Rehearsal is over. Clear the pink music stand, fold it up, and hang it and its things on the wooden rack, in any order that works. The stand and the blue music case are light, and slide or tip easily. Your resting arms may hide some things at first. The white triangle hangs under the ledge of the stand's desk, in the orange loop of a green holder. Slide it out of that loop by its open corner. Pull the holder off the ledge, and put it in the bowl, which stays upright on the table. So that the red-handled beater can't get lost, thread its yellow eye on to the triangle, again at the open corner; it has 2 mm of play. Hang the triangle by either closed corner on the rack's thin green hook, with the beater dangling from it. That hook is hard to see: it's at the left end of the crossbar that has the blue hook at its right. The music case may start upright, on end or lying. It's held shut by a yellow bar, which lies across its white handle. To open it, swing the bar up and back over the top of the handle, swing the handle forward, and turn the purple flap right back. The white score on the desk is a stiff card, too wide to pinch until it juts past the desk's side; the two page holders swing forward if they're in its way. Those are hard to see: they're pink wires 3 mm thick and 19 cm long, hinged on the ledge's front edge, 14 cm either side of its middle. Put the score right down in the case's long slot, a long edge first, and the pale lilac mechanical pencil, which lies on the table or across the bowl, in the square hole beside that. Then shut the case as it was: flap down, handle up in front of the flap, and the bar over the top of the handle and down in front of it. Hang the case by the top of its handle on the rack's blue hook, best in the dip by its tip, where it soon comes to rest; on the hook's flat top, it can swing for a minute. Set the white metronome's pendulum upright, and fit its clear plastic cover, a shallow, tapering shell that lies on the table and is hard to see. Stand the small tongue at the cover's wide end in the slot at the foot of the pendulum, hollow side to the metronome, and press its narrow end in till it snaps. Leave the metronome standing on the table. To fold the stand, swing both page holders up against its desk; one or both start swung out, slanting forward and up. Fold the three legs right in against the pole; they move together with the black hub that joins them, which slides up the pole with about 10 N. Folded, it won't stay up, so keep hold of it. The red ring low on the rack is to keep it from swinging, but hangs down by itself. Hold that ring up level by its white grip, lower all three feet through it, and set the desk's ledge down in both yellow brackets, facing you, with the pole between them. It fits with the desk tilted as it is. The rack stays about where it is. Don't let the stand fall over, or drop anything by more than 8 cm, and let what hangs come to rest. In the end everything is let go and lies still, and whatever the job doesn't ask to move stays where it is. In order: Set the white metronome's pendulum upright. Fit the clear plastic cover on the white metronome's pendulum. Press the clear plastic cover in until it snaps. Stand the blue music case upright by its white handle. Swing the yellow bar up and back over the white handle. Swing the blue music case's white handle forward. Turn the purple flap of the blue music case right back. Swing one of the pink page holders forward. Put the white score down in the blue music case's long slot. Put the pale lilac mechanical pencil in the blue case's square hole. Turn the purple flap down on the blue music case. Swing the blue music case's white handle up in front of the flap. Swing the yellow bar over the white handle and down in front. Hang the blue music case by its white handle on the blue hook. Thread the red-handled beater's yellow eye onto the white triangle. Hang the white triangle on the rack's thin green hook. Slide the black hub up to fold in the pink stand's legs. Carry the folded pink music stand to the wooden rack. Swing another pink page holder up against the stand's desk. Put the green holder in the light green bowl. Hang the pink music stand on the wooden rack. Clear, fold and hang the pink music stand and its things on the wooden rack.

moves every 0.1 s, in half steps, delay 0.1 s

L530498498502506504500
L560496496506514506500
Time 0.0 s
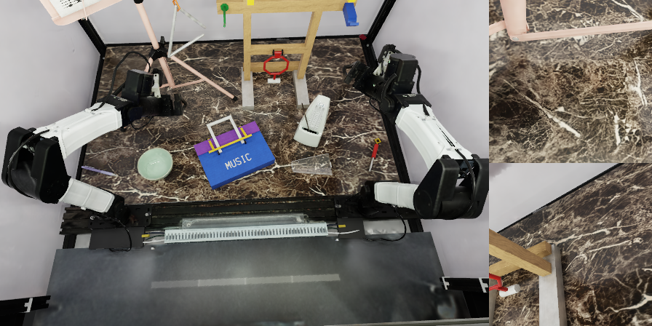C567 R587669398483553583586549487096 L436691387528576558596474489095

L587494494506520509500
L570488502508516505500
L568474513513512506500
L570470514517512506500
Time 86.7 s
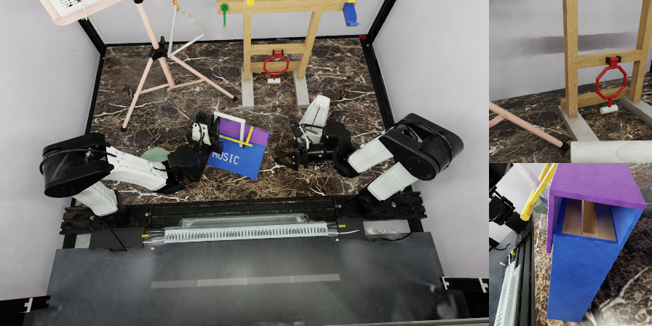C567 R523697340403523506521568570074 L477668360532498595595498468011

R492500505482512510500
R493504503480512509500
R493496503485510509500
R495486504495508508500
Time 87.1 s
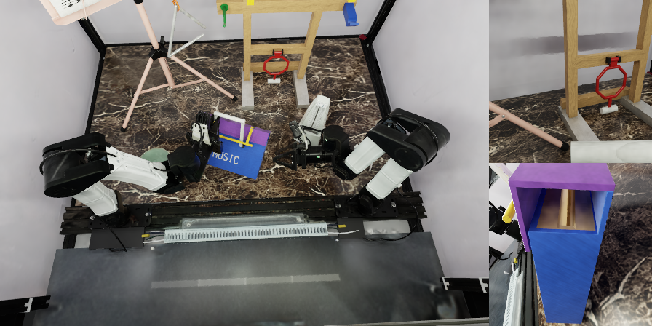C567 R522699340403523508523576560074 L477668360532498595595498468011

R497480505502506508500
R497482505505504508500
R498486503504502505500
R496488502504502505500
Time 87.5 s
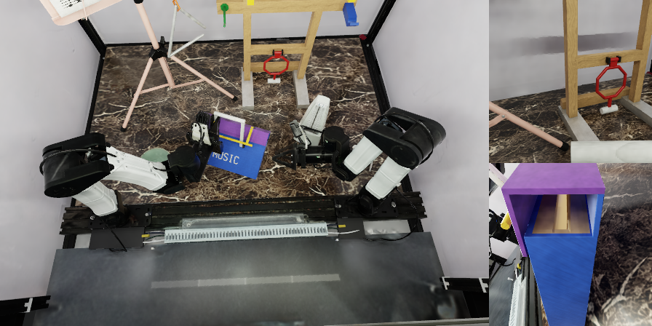C567 R522699341403522510523578558074 L477668360532498595595498468011

R497492501
R497494501
R500498500
hold
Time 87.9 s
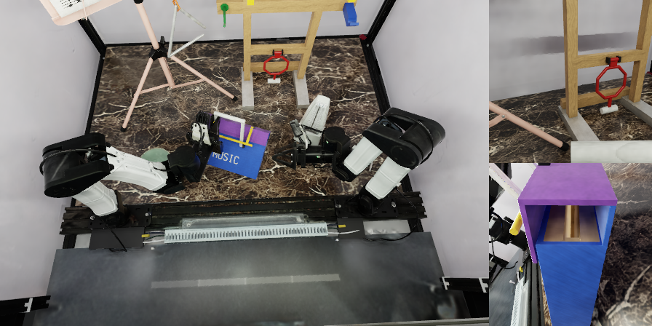C567 R522697341402520511522578559074 L477668360532498595595498468011

hold
hold
R480506501
R462508504
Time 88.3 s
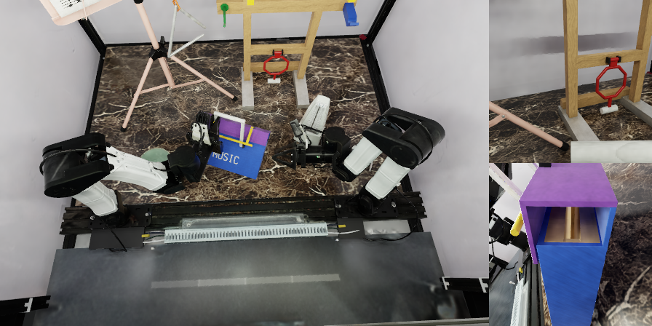C567 R522697341403520511522577559074 L477668360532498595595499468011

R448508507
R444496516504502505500
R450488522507504507500
R465486520506504506500
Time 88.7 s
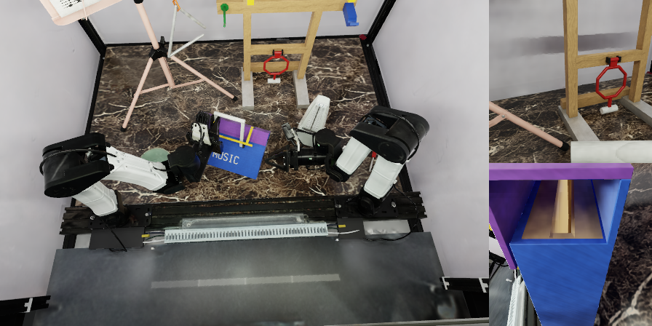C567 R516701339403522508523578558074 L477668360532498595595499468011

R472486518506504506500
R473484516506504506500
R471488515506502506500
R470488514504500505500
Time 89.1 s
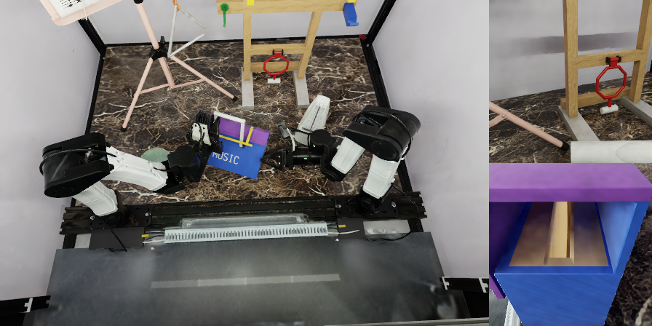C567 R512701340403522510523578558074 L477668360532498595595499468011

R471488515504502505500
R471488515504502505500
R476490511
R481490511
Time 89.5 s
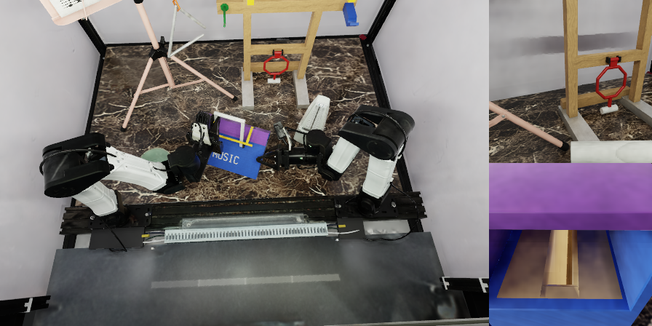C567 R509701341403521510523578559074 L477668360532498595595499468011

R486486510504500505500
R488486511504500505500
R489486510504500505500
R489486510504500505460
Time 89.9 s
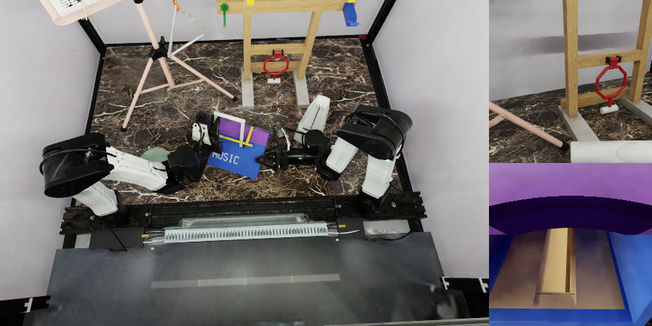C567 R509702341403521510523578559074 L477668360532498595595499468011

R492486509504500505460
R494492506502500504460
R498494503502500501460
R498494503502500501460
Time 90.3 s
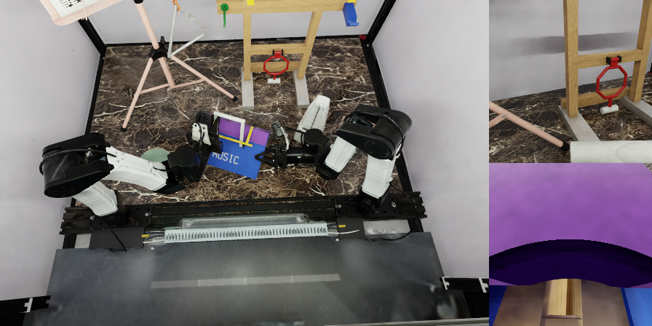C567 R508701342402520510522577559041 L477668360532498595595499468011

R498494503502500501460
R498494503
R498494503
R498494503
R498494503
R498496503
R499496502
R499494502
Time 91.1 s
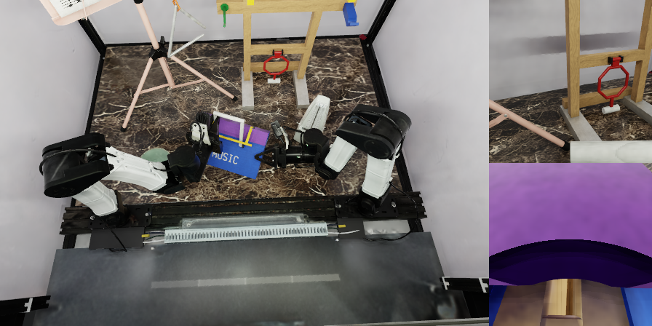C567 R507701342402520510522577559041 L477668360531498595595499469011

R499496502
R499496502
R500496500
R500496500
R500496500
R500496500
R500496500
R500496500
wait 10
R502486501508500498490 L504490498
R501476503517502496490 L502478497
R501474503523502494490 L502478494
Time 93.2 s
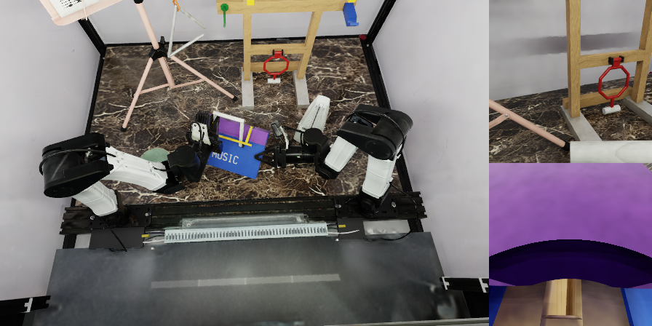C567 R507700342403520510522577559041 L476668360531498595595498469011

R501480503532500492490 L502482494
R501488503534500491490 L500492493
R501494503535500490490 L500498493
R501494503535500490490 L501498491
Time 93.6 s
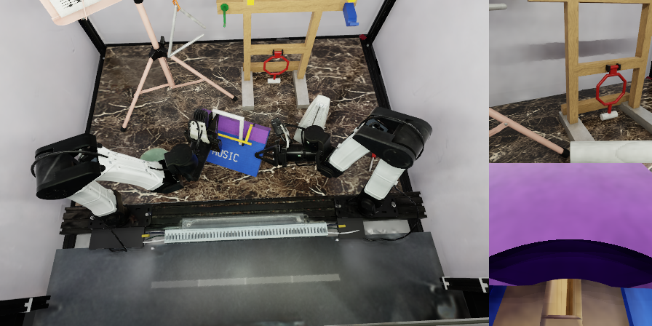C567 R508697342403523513525570566041 L476664360532496595595498468011

R501494503538500489490 L499500490
R499494502538500489490 L498500492
R498496503538500489490 L497502491
R498496503536498488490 L497502491
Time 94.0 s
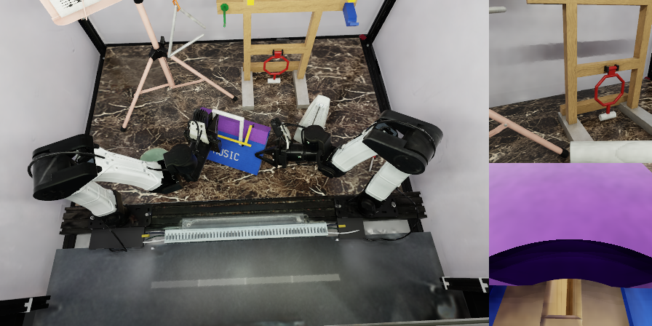C567 R508696343405525517529559575041 L476664359533496594594498467011

R498496503535498490490 L497504491
R497498501535498490490 L495504490
R496498502535498490490 L495506490
R494498501536500488490 L495506490
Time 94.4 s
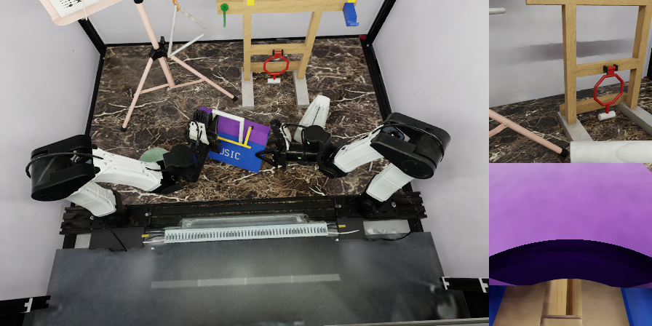C567 R508695343406527520531546583041 L477663359533497594594499467011

R496498500536498488490 L495508490
R496500500535498487490 L493510488
R494502498534498488490 L493512488
R495504497534498488490 L490514482
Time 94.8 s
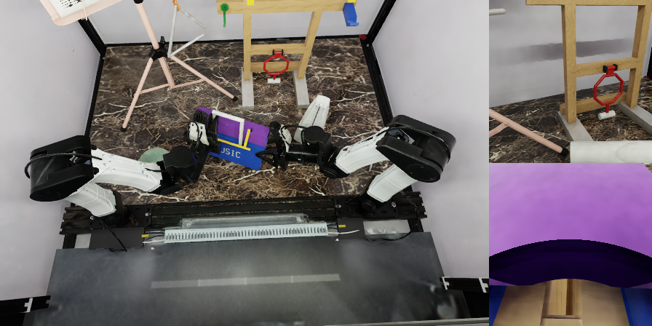C567 R509694344407529524533532589041 L476663358533497594594499467011

R495504497534498488490 L489514476
R495504497534500488490 L486514470
R497504498532500487490 L487514468
R499504502528502490490 L491512473
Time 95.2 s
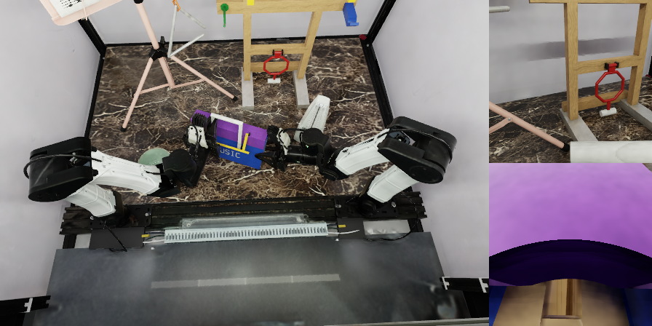C567 R508695343408529527533520592041 L475664356532497595595499468011

R501508506525502490490 L492516478
R501512506524502492490 L496520481
R501516506524502492490 L494524480
R502518504524502492490 L494528480
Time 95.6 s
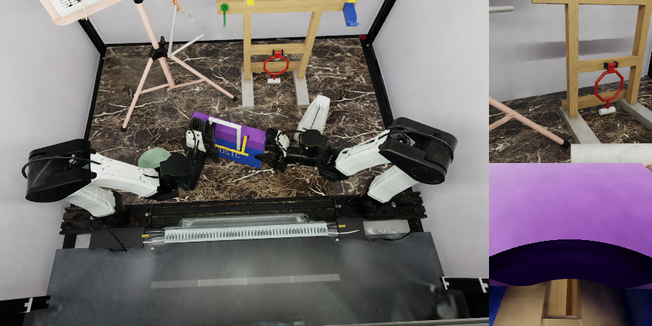C567 R508695343409530528533512594041 L474664353531496595595498469011

R502520504522502492490 L496530481
R504518505520504494490 L498528484
R504516505518504495490 L500524488
R506514506515504495490 L501522491
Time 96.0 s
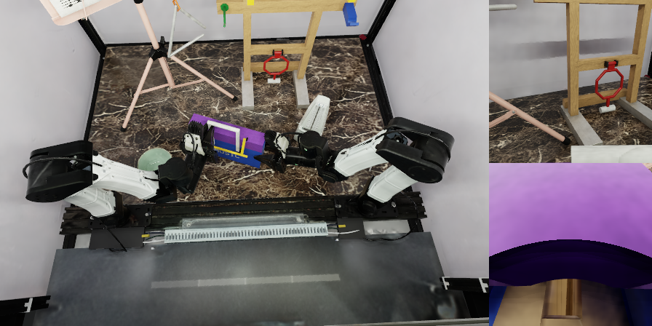C567 R507695343409530529533507594041 L473665352531496595595498469011

R506512506513504494490 L503522492
R504512505513502494490 L503522492
R504512505510502495490 L503522492
R503510502507502497490 L502518494
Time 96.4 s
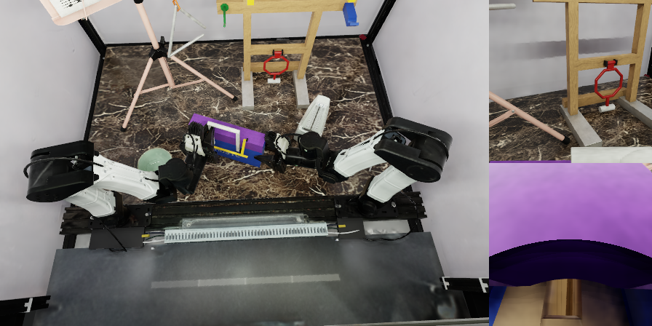C567 R508696343410529531533503594041 L473666351531496595595498468011

R502506501 L500514496
L498510499
L499506502
L499506502
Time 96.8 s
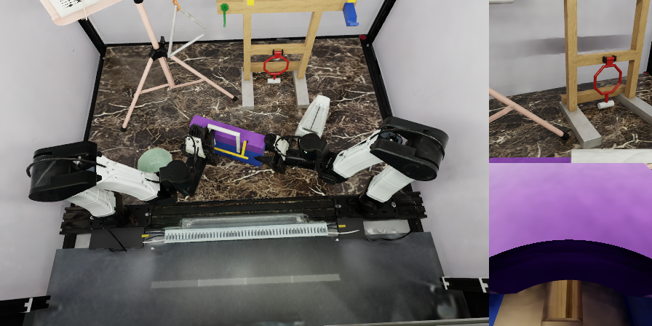C567 R508697343410530532534500594041 L474667350532497595595498468011

L499504502
L499504502
L499504502
hold
hold
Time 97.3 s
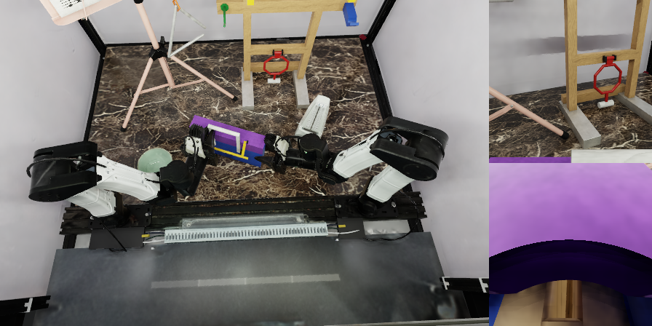C567 R508698343410530532534499594041 L474667350532497595595498468011

L499502502499500502522
L499502502499500502522
L499502502499500502520
R498496496 L493498503
